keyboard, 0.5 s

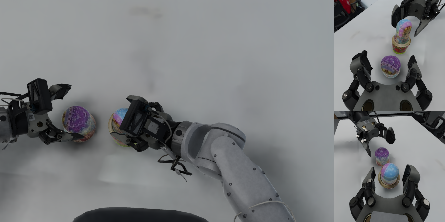R -98 1126 355, -85 34 40, 40 -7 91, 79. L -201 1143 372, 90 33 28, 28 5 -96, 102. Camera 1240, 0 95 31, 100 0 0

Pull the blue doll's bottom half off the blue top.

R> x1 L> r17
